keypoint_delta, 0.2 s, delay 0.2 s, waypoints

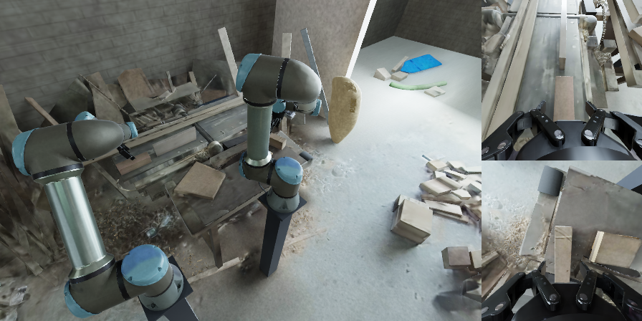R 185 824 1079, -13 99 9, -60 0 -80, 77. L -610 883 932, 30 93 23, 62 0 -78, 87. Camera 972, 0 71 71, 100 0 0

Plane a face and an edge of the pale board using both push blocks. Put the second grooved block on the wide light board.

R500507500503501503497501496 L499507500504501496498501503
